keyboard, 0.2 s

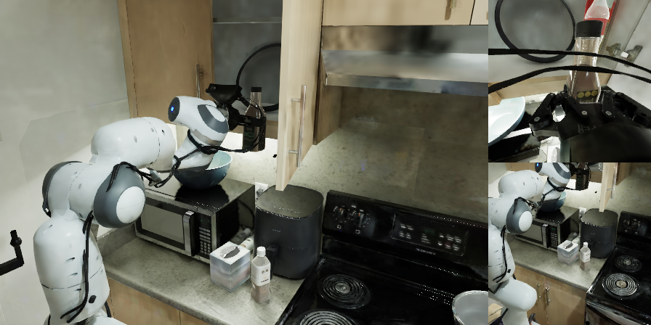R 40 306 1229, 69 27 68, 71 -6 -70, 68. Camera 965, 0 35 94, 100 0 0

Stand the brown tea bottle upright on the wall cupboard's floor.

> a1 r40 w14 i1 q3 x40
